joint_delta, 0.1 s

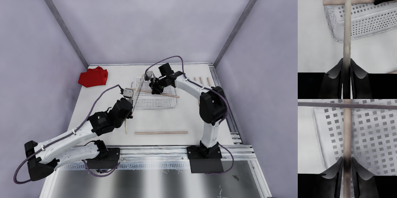R joints 30 113 89 -33 -31 -38, 382 -7 124, 16 69 -71, 97 -22 0, 14. L joints -56 55 48 -34 -34 -24, 218 129 208, 81 -21 -54, -26 -97 -1, 10. Camera -114 14 860, 51 1 -86, -1 -100 -2

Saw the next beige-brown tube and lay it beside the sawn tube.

R500500500500500500486 L548608548566517513490
